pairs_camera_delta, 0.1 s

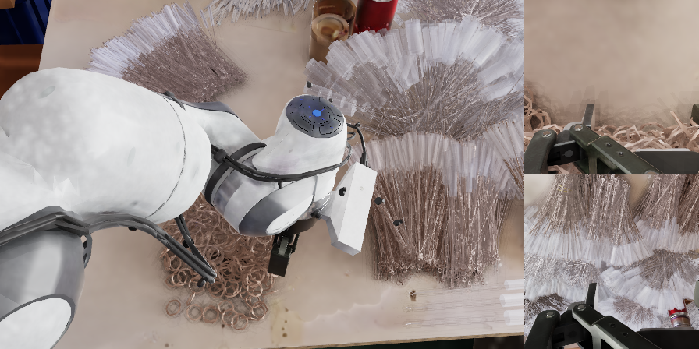R 441 -31 615, 1 9 100, -100 3 1, 88. L 38 114 972, -6 53 85, -28 81 -52, 88. Camera 890, 0 -53 -85

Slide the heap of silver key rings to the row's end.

L: position x=-45 y=-24 z=+9 rotation rx=+0.7 ry=-2.8 rz=-2.8 grip=-1
